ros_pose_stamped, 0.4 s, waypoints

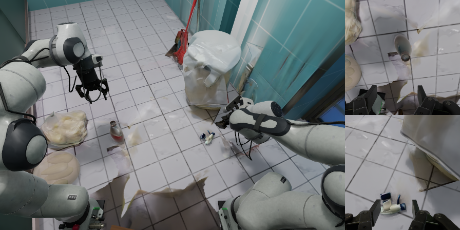R 443 -323 201, 37 39 -85, 70 -71 -2, 55. L 460 316 354, -29 -13 -95, 29 -96 5, 68. Camera -122 -31 1108, 55 -2 -83, 0 -100 2
right_pose: {position: {x: 0.4427, y: -0.3226, z: 0.2007}, orientation: {x: -0.890, y: -0.361, z: -0.253, w: 0.114}}
right_gripper: {position: 0.0548}
left_pose: {position: {x: 0.4605, y: 0.3163, z: 0.3536}, orientation: {x: 0.977, y: 0.141, z: -0.155, w: 0.046}}
left_gripper: {position: 0.0679}

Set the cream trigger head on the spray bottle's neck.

right_pose: {position: {x: 0.4296, y: -0.3007, z: 0.1500}, orientation: {x: -0.859, y: -0.422, z: -0.258, w: 0.129}}
right_gripper: {position: 0.0545}
left_pose: {position: {x: 0.4826, y: 0.3109, z: 0.2996}, orientation: {x: 0.950, y: 0.176, z: -0.249, w: 0.067}}
left_gripper: {position: 0.0675}
